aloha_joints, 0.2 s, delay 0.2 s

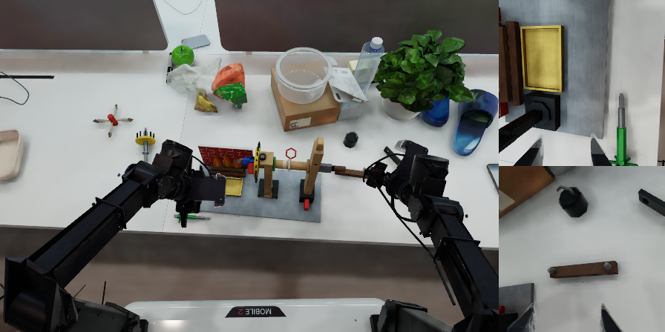R joints -9 72 42 -14 -15 18, 350 -315 126, 71 14 -69, -21 -89 -40, 41. L joints -24 89 65 -44 8 72, 315 137 111, 26 -27 -93, -95 8 -30, 31. Camera -20 -14 863, 48 3 -88, -2 -100 -4
[-0.414, 1.545, 1.134, -0.771, 0.137, 1.258, 0.35, -0.165, 1.251, 0.727, -0.246, -0.261, 0.317, 0.47]

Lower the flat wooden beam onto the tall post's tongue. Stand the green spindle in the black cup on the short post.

[-0.488, 1.542, 1.082, -0.828, -0.069, 1.175, 0.37, -0.270, 1.461, 0.928, -0.421, -0.280, -0.118, 0.48]
